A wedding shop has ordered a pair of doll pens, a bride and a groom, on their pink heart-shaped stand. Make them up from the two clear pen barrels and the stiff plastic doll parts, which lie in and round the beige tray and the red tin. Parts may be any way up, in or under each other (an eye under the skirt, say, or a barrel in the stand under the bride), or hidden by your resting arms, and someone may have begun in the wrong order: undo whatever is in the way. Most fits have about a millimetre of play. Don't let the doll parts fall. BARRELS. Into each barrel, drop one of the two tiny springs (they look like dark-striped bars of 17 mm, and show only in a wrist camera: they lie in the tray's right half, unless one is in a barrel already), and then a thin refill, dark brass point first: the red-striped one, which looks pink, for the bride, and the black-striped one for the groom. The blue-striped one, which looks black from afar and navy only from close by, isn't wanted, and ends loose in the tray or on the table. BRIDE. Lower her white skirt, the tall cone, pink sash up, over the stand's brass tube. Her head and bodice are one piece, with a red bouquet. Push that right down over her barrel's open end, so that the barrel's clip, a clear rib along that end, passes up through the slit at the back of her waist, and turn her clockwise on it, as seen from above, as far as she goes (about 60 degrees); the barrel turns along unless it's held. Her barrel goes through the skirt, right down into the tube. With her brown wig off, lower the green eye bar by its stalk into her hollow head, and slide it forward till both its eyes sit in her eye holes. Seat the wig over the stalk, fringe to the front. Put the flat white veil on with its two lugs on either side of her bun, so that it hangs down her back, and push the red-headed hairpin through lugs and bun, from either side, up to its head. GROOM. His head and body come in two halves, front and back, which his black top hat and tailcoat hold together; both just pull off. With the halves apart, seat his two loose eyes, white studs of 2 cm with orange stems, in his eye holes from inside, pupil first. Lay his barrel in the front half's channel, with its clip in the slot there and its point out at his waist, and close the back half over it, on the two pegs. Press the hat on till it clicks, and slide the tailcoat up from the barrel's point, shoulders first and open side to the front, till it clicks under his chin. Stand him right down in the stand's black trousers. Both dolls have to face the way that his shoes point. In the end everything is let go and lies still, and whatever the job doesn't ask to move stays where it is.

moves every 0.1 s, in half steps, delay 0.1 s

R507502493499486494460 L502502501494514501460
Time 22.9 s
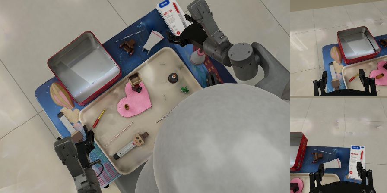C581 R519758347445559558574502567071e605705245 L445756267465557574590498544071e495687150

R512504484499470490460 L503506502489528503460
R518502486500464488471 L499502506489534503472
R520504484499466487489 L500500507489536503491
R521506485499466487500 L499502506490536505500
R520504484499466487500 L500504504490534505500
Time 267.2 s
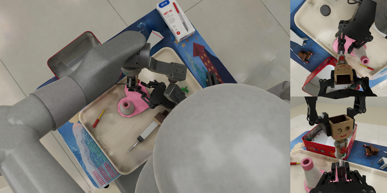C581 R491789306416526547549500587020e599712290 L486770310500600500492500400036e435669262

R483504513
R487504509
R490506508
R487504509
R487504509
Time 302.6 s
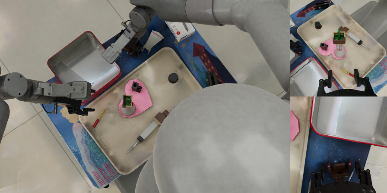C581 R479805343474596487422487561064e552688330 L457760291565576500499500400048e413663228

R501516498
R503512499
R501510498
R503506499501498498494
R501504498501498498494
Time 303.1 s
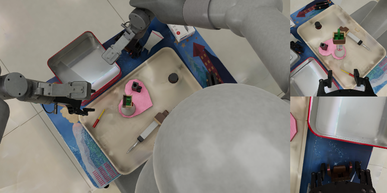C581 R479808343474596487422487561063e550689328 L457760291565576500499500400048e413663228

R502502501500500500489
R502502501500500500489
R503502499500500500489
R503500499500500500489
R503500499500500500494
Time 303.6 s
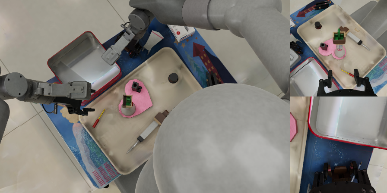C581 R479808342475596487421487560052e550690327 L457760291565576500499500400048e413663228

R503502502501500498494
R501500503501500498494
R502500501500500500504
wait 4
R500470500503496502500
R498442499507494504500
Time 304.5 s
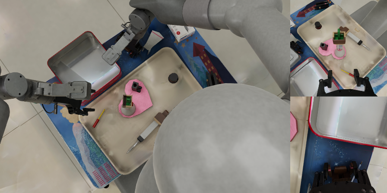C581 R479808342475596488421487560052e551689328 L457760291565576500499500400048e413663228

R496436502515486514500
R497448498519478522500
R504456493519476522500
R501456494519478522500
R500456496522478521500
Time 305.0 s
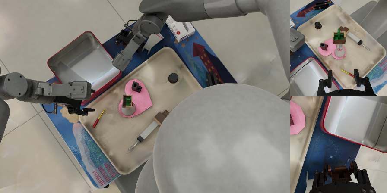C581 R479795342462592497416467543052e565680337 L457760291565576500499500400048e413663228

R501458494522476521500
R500456493522476521500
R501456494522478521500
R501456494523480519500e543488503
R503458495527482517500e540490499 Le500488504
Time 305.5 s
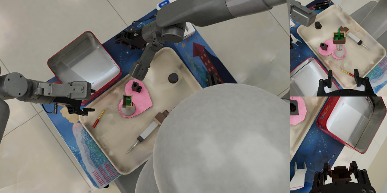C581 R479784341444583506418444515052e576674340 L457760291565576500499500400048e413663228

R500458493527482517500 L507482507500484500489e492478486
R502460489527482517500 L515466517496468502489
R503456495529482518500 L520458517497462501493
R503458495527482517500 L522456521497462501500
R501460494528484515500 L524462522498464499500
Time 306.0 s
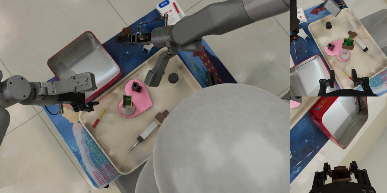C581 R479773339430569516429432484052e584671340 L460754295562577512522497403038e411659223

R504462490530484516500 L528468527499464497500
R507472481530484516500 L532480527497464493500
R512482477531486515500 L536488529498464492500
R514494466531488515500 L537496531499464490500e503528483
R516502460532490513500 L540500530499464490500e504534486
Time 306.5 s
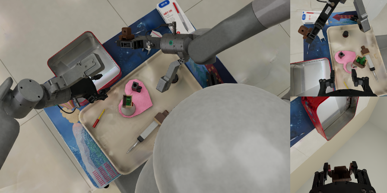C581 R480764336418552523444431454052e587671339 L467748303557575532554494416038e410658217

R515506453530490512500 L542500531499464487500
R517506454530490512500e499540483 L543500529499466487500
R518506457533490511500e505546477 L540502530499466490500
R518506460533492511500 L543504529500466488500
R509506475517496506500 L528504515498480492500
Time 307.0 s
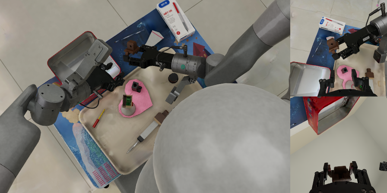C581 R484763326410532529457444429052e586679336 L476748312550570550578488439038e412666215

R508508476516496505500e507530481 L524510510498484492500
R507500478522496509500e513536475 L521510520501478491500
R512506477519500507500 L529512514500480488500e513538499
R504504486510500504500 L519508507500490493500e509526496
R500502493e524514484 L514508504500492493500
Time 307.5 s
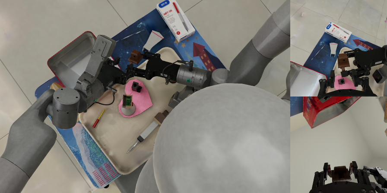C581 R486764320407521530463455418052e586687332 L482750317546567559586482453038e414673216

Re532512482 L509508508501490494500
R504502505 L510512506499490494500
L510510506499490494500
L507508507500490496500
Re524508484 L508510505500492496500
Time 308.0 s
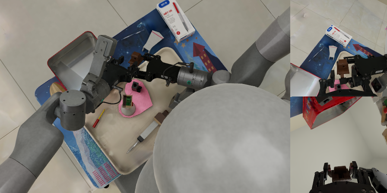C581 R487764320407521530464455418052e589688329 L484752319544564563589478460038e415677216

Re529510483 L508510505500492496500
R505502503 L505508503499494497500
L502504501
hold
hold
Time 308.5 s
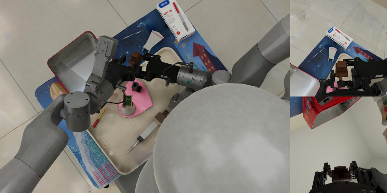C581 R486764320407521530463455418052e592689328 L486753320543563565590476463038e416679216

hold
hold
hold
hold
hold
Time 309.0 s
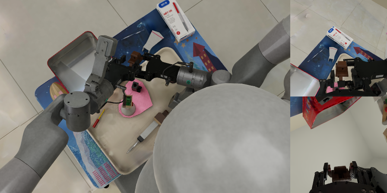C581 R486764320407521530463455418052e593690327 L486753320543563565590476464038e417680217

L506512509498502499500
L512518519497504501500
L517516518497506501500
L513510513
L509510508
L510510506
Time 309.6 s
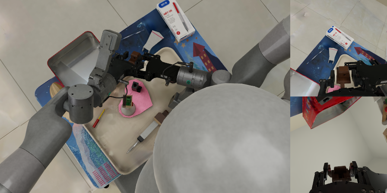C581 R486764320407521530463455418052e593690327 L487756324544564563590476463038e418681222

L511508505
L511508505
L508508505
L508506503
L506504501
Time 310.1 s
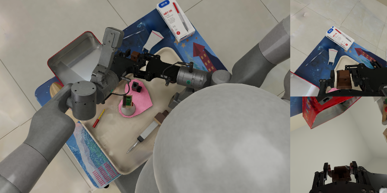C581 R486764320407521530463455418052e593690327 L489758326544564563590476463038e419683224

L506506501
L506504499498502499495
L505502496498504499495
L504500498498502499490
L503500499500502500490
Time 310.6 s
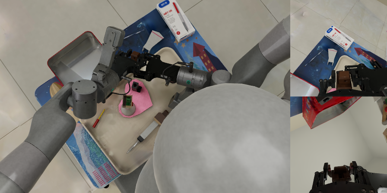C581 R486764320407521530463455418052e593690327 L489759326544564562589475462032e420683225

L503498499501502498490
L501500498501500498490
L501500498500500500490
L500500500500500500495
L500500500500500500495
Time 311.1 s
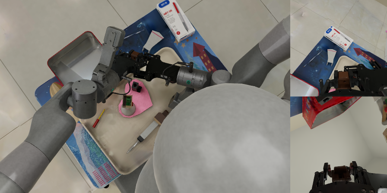C581 R486764320407521530464455418052e593690327 L490759326545564562589475462023e420683225

L500500500500500500495
R500500500500500500514 L500500500500500500505
R500500500500500500512
R500500500500500500508
hold
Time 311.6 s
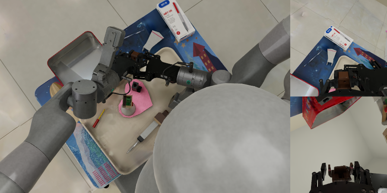C581 R486764320407521530463455418062e593689327 L490759326545564562589475461023e420683225

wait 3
R519496496
R534492491
R538496488
R521500492e531500484
R518500495e532502482
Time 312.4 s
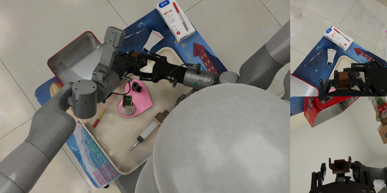C581 R491762318407520530464456418062e597688327 L490759326545564562589475461023e420683225

R521498497
R519498493
R516498493
R515498495
R517500496e526500485
